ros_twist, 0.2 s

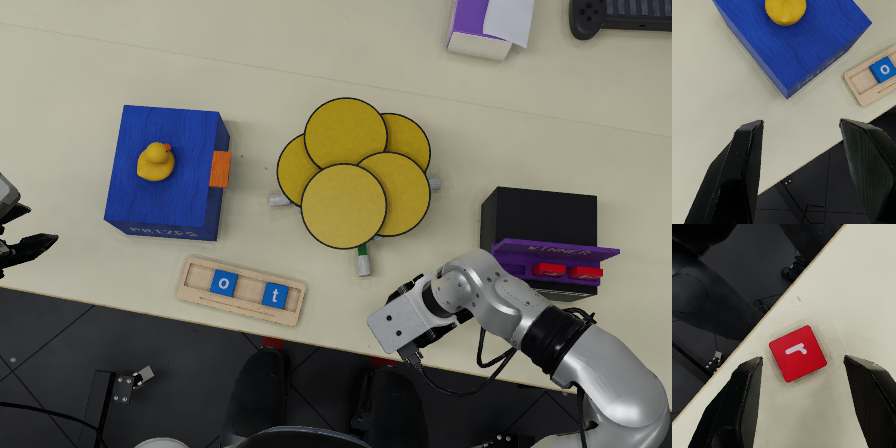R 203 -76 45, -31 33 -89, 76 65 -2, 47. L 234 351 211, 46 -29 -84, -55 -83 -1, 44. Camera 134 -1 846, 24 4 -97, 16 -99 0

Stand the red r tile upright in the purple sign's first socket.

right_twist: {linear: {x: -0.003, y: 0.001, z: 0.002}, angular: {x: -0.02, y: -0.02, z: -0.68}}
right_gripper: {position: 0.047}
left_twist: {linear: {x: 0.000, y: 0.000, z: 0.000}, angular: {x: 0.00, y: 0.00, z: 0.00}}
left_gripper: {position: 0.044}
